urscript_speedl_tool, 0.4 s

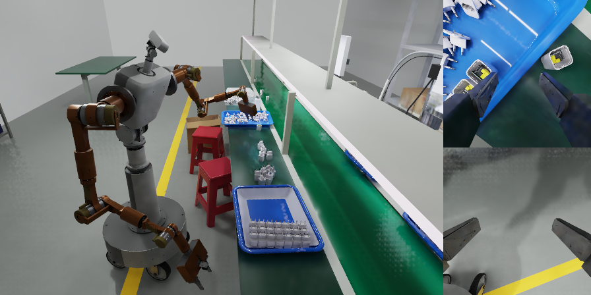R -73 1046 789, 47 87 -16, -32 -1 -95, 84. L 233 772 2035, 27 93 23, 64 0 -77, 46. Base. Head 48 45. Camera 857, 0 45 89, 100 0 0

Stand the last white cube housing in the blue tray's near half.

speedl(in_tool([0.000, 0.000, 0.000, 0.00, 0.00, 0.00]), a=5) # right
rq_move(1) # right
speedl(in_tool([0.046, 0.156, 0.010, 0.38, 0.02, -0.95]), a=5) # left
rq_move(99) # left
set_base([0.000, 0.000, 0.000])
set_head([0.00, 0.00])
